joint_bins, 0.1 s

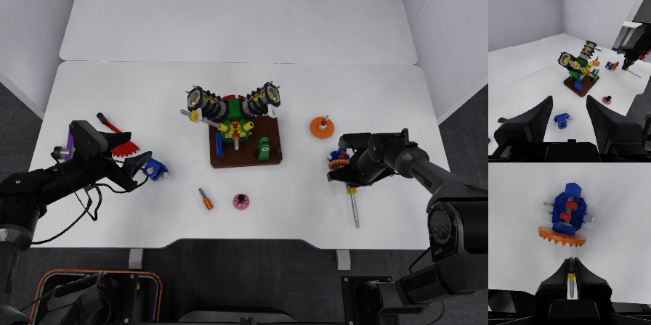R joints 4 100 -51 -1 45 -3, 281 -292 46, -1 2 -100, 10 -99 -2, 10. L joints 21 66 -33 -74 53 105, 288 225 236, 65 -58 -49, -67 -74 0, 59. Camera -1 3 849, 39 -1 -92, 1 -100 2

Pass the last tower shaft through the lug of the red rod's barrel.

124 118 137 136 119 126 0 128 128 128 128 128 128 153
